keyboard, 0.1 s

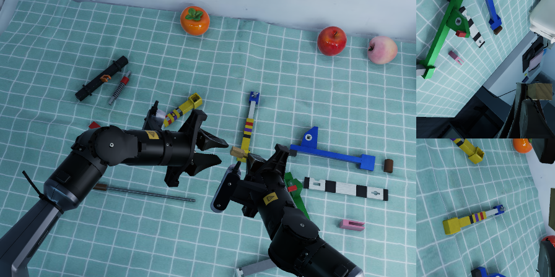R 85 759 304, -15 56 82, 37 -73 57, 5. L 16 729 309, 79 58 20, 37 -71 60, 27. Camera 1022, 0 91 42, 100 0 0

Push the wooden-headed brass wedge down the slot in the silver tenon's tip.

R> x5 L> d1 f1
